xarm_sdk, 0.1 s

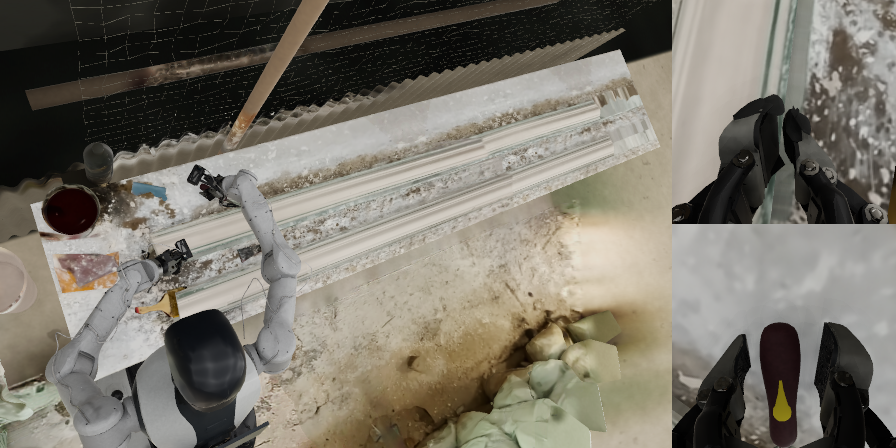R 605 -312 17, 32 31 -90, 70 -71 0, 50. L 379 -147 35, 9 -77 -63, -99 -13 0, 0. Camera 210 155 1956, 5 -43 -90, -36 -85 39
right.set_servo_cartesian([605.0, -311.9, 16.9, 179.8, -26.3, 44.6])
right.set_gripper_position(357)
left.set_servo_cartesian([379.0, -146.9, 34.7, 179.6, -50.8, -82.5])
left.set_gripper_position(0)

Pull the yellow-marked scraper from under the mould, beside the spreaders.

right.set_servo_cartesian([604.0, -310.3, 13.8, 180.2, -26.1, 44.9])
right.set_gripper_position(79)
left.set_servo_cartesian([379.1, -147.0, 34.4, 179.6, -50.9, -82.5])
